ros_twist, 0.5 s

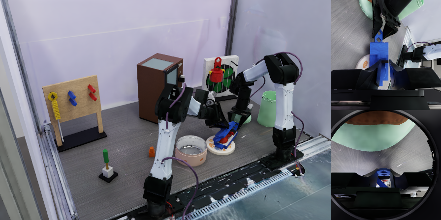R 265 -260 28, -14 25 -96, -88 -48 0, 38. L 229 -158 96, 4 -89 -46, -66 -37 65, 22. Camera -624 606 853, 75 -40 -52, -47 -88 0

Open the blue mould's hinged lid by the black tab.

right_twist: {linear: {x: 0.001, y: -0.001, z: -0.001}, angular: {x: -0.01, y: 0.00, z: -0.02}}
right_gripper: {position: 0.000}
left_twist: {linear: {x: 0.061, y: 0.028, z: -0.036}, angular: {x: -0.12, y: 0.39, z: 0.11}}
left_gripper: {position: 0.040}
